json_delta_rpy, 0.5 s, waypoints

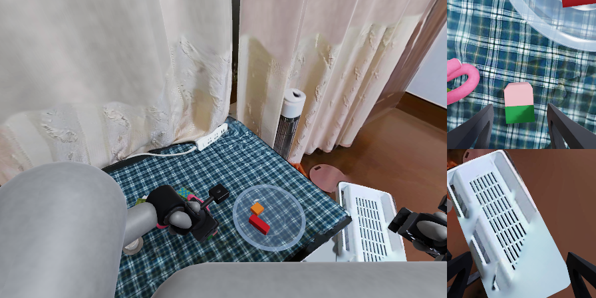R 315 -445 107, 43 -45 -79, -72 -69 0, 89. L 368 112 61, 25 -31 -92, -77 -64 0, 50. Base. Camera 65 60 681, 71 1 -71, 0 -100 -1

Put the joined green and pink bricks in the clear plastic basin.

{"right": {"position": {"x": -0.2, "y": -0.5, "z": 0.2}, "rotation": {"roll": -0.1, "pitch": 0.0, "yaw": 0.0}}, "left": {"position": {"x": 1.5, "y": 4.5, "z": -23.3}, "rotation": {"roll": 0.4, "pitch": -0.3, "yaw": 4.3}, "grip": 0.62}, "base": {"forward": -0.2, "left": 0.3, "turn_left": 0.0}}
